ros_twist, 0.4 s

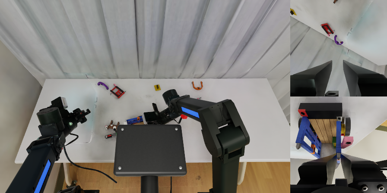R 308 6 105, -19 71 -68, -96 -27 -1, 8. L 324 287 211, 75 -8 -65, -27 87 -42, 21. Camera 21 13 852, 52 1 -85, 2 -100 0

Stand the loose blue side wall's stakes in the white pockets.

right_twist: {linear: {x: 0.001, y: -0.002, z: -0.015}, angular: {x: 0.00, y: 0.00, z: 0.00}}
right_gripper: {position: 0.000}
left_twist: {linear: {x: 0.000, y: 0.000, z: 0.000}, angular: {x: 0.00, y: 0.00, z: 0.00}}
left_gripper: {position: 0.020}
